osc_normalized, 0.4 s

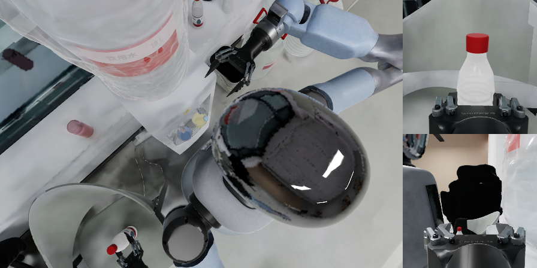R 212 -117 927, -4 100 -9, 100 3 0, 82. L 107 531 543, 94 5 -35, 6 -100 0, 59. Camera 75 80 1467, 13 -12 -98, -70 -71 0

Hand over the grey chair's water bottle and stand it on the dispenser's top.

[0.000, 0.000, 0.000, 0.000, 0.000, 0.000, -0.62, 0.017, -0.003, 0.155, -0.003, 0.004, -0.002, 0.65]
